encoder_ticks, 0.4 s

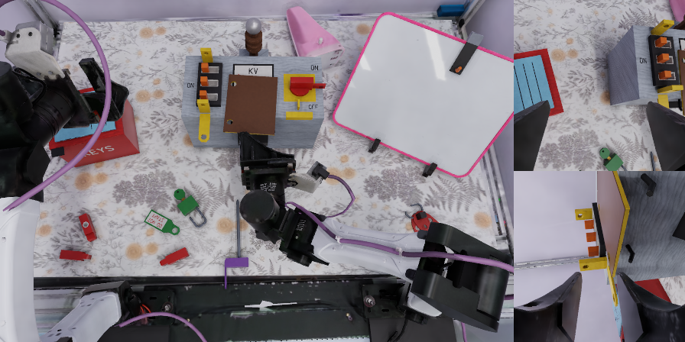R joints 64 98 49 31 63 105, 310 33 200, 99 1 -14, -14 -2 -99, 35. L joints 5 70 77 -35 17 -8, 361 290 318, 86 -21 -47, -9 -96 26, 88. Camera 22 27 893, 31 -1 -95, -3 -100 0
2781,3163,2604,2402,2763,3243,35,2110,2848,2919,1646,2240,1956,88

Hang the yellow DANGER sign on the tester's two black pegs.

2783,3178,2569,2432,2795,3279,34,2110,2848,2919,1646,2240,1956,88
